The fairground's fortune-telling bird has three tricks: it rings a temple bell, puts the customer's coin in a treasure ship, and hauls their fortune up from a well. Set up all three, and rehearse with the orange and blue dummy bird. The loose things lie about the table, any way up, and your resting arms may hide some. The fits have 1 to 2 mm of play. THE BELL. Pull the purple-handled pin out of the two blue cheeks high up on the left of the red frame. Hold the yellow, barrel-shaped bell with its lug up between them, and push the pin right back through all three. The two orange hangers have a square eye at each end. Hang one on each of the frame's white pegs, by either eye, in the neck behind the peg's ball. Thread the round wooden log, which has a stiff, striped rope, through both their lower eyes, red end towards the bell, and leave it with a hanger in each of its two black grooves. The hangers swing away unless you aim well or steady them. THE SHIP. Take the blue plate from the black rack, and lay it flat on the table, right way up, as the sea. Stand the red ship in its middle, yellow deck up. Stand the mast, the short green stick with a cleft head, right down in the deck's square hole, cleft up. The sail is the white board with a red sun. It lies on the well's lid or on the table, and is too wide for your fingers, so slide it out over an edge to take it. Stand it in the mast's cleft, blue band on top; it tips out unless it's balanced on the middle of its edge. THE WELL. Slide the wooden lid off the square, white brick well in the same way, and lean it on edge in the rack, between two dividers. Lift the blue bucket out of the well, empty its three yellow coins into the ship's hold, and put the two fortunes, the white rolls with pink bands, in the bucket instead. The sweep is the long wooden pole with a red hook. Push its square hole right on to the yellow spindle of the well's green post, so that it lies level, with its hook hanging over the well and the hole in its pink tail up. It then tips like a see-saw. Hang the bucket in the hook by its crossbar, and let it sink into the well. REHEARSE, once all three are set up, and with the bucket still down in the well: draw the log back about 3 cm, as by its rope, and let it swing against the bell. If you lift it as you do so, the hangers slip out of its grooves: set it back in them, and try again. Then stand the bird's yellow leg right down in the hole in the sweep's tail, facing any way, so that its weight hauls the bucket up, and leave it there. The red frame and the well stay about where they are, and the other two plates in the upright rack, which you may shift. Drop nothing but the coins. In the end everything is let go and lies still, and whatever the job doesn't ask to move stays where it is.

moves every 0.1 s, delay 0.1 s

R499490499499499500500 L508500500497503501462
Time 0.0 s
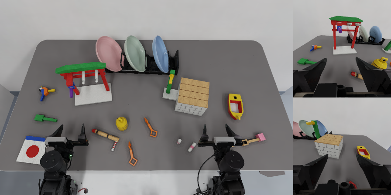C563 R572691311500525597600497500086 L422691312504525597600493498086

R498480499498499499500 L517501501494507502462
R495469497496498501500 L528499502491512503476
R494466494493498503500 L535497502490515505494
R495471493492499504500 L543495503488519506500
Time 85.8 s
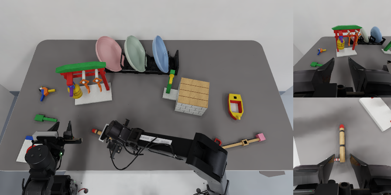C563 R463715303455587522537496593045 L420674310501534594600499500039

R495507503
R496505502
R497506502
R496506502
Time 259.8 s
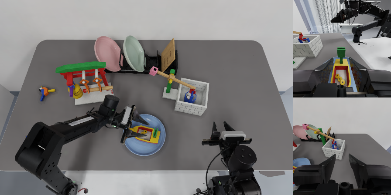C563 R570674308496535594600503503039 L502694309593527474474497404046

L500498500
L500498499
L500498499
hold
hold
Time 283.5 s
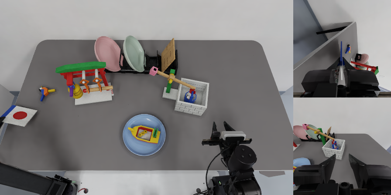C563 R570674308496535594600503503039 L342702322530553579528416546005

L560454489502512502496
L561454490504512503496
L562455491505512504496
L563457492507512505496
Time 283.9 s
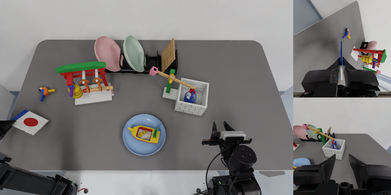C563 R570674308496535594600503503039 L362691315534568565549428550005

L564459494508512506496
L566461496511512508496
L567463498513512509496
L569466500515512509496
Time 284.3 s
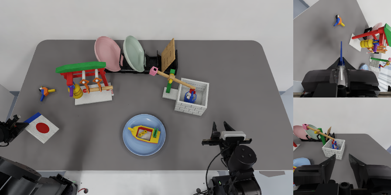C563 R570674308496535594600503503039 L382682309528577557571443541005

L570469501516512509496
L571472502517511507496
L573474501518511504496
L574477498517510499496
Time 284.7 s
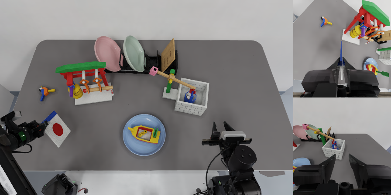C563 R570674308496535594600503503039 L404675307516578561589462524005

L575480494515510495496
L574483489512510491496
L574484485509509489496
L573484484508508491496
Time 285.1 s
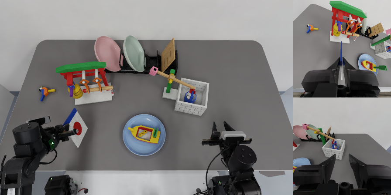C563 R570674308496535594600503503039 L428670305517569570595469508005

L569484484508507493496
L566482487510507496496
L565480488511508498496
L565481488511509499496
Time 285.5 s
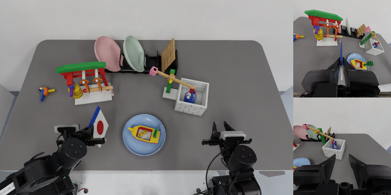C563 R570674308496535594600503503039 L452664303520557580597475493005

L565483487511510500496
L566487487510510500496
L566491486509510501496
L567497487507509502496
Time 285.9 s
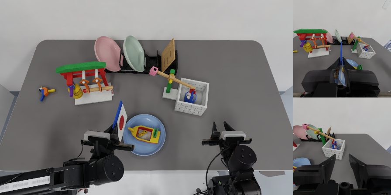C563 R570674308496535594600503503039 L475656301521538590598487483005

L567502487506509502496
L561510488504509502496
L554515490502508501496
L542518492499508500496
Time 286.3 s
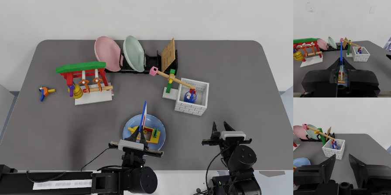C563 R570674308496535594600503503039 L496656299520524595598499480005

L532520493497508499496
L522518494495508498496
L516518494493509498496
L513513494493509498496
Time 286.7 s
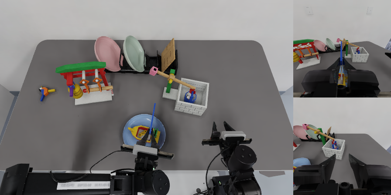C563 R570674308496535594600503503039 L503660299518519596598502481005

L513510494493509498496
L514509494492509498496
L514509494492509498496
L513510494492509498496
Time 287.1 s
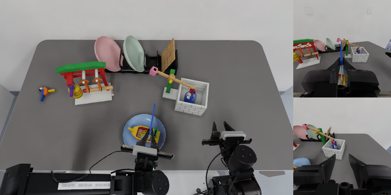C563 R570674308496535594600503503039 L502661299518519596598502481005

L514509494492509498496
L513508494493509498496
L511507495494508499496
L508506496495506499496
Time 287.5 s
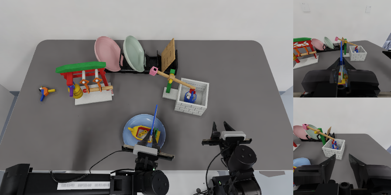C563 R570674308496535594600503503039 L504662298522522595597500477005

L506505498497504500496
L503503499
L502502499
hold
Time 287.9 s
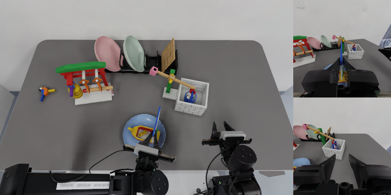C563 R570674308496535594600503503039 L506663298526525593596499473005

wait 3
L500501500
L500502500
L500503500
L500504501
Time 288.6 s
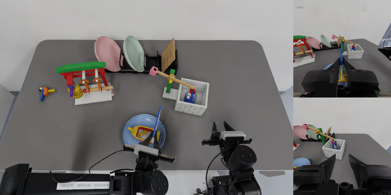C563 R570674308496535594600503503039 L506664298527525593596499473005

L501505501
L501505500
L501506500
L500507500
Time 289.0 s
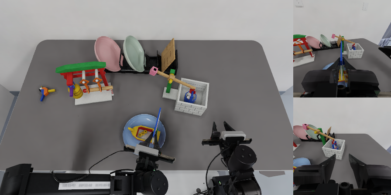C563 R570674308496535594600503503039 L506666298527525593596499473005

L500507500
L500507500
L501506500
L501506500
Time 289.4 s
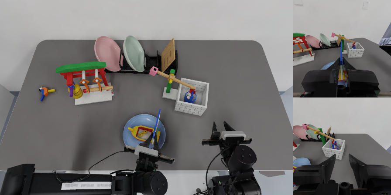C563 R570674308496535594600503503039 L506668298527525593596499473005

L500507501
L500506501
L501506500
L501507500
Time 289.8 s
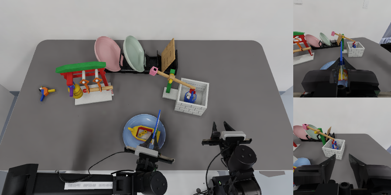C563 R570674308496535594600503503039 L506671298527525593596499473005

L500506500
L500505500
L500504500
L500503500
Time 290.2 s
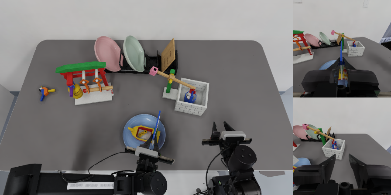C563 R570674308496535594600503503039 L506673298527525593596499473005

hold
hold
hold
L500501500500500500522
L500501500500500500522
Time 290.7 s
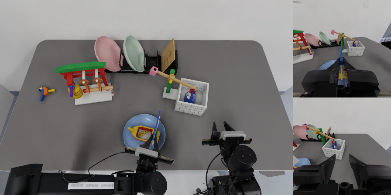C563 R570674308496535594600503503039 L506673298527525593596498473008

L500500500500500500515
hold
hold
hold
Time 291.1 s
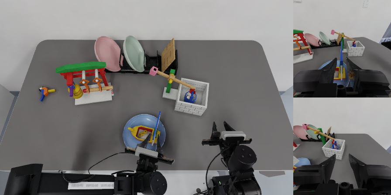C563 R570674308496535594600503503039 L506673298527525593596498473025

hold
L498499496
L497498492
L496496487
L495494486
L494495487
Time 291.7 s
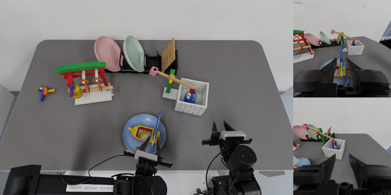C563 R570674308496535594600503503039 L506673294527525593596499472025

L495495490
L497496495
L497496496
L497496494
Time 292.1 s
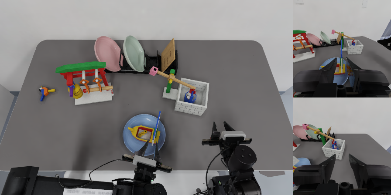C563 R570674308496535594600503503039 L504672291527526593596499472025

L497496493
L496496493
L497496494
L498497496
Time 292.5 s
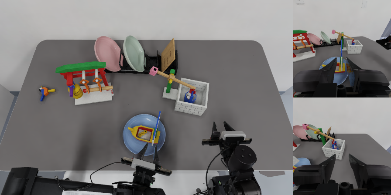C563 R570674308496535594600503503039 L504671288527526593596499472025

L498498499
L499498500
L499498500
L499498500
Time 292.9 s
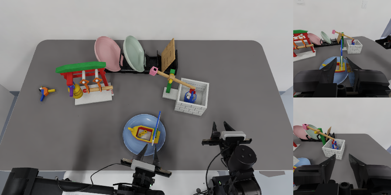C563 R570674308496535594600503503039 L503671287527526593596499472025

L499498500
L500498500
hold
hold
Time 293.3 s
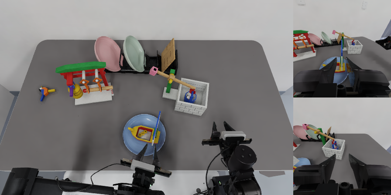C563 R570674308496535594600503503039 L503671287527525593596499473025

hold
hold
L492500505499499501475
L484499509499498501475
L474502515498497502489
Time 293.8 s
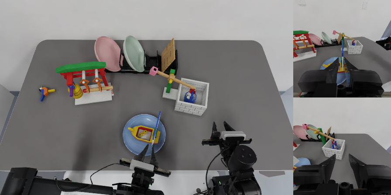C563 R570674308496535594600503503039 L502670288526525593596499474006

L469505518497497502500
L476505515498498502500
L480507517498498502500
L478510522498497502500
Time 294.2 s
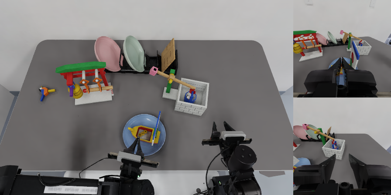C563 R570674308496535594600503503039 L491671294521527594598500479000

L477509524498496502500
L481509526499496502500
L483511528499495501500
L484511530500495501500
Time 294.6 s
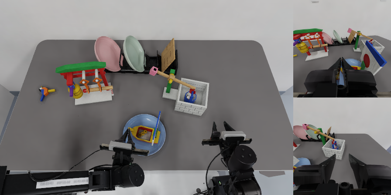C563 R570674308496535594600503503039 L481674304512528595599502487000

L485510530500496500500
L485509530500496499500
L486509531500496499500
L493505519
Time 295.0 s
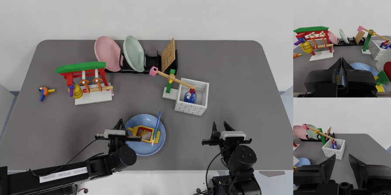C563 R570674308496535594600503503039 L473679316503528596600503496000

L492506518500499499500
L487508524500497498500
L483511530500496498500
L492505518
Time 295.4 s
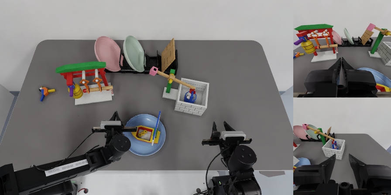C563 R570674308496535594600503503039 L466682325497529596600503503000

L494507519501499498500
L491511525501497498500
L488514530501496498500
L495507519
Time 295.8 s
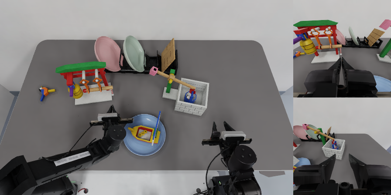C563 R570674308496535594600503503039 L461687333491529595600503509000

L498506516501500498500
L498507517501499498500
L496509518
L498506515502500498500
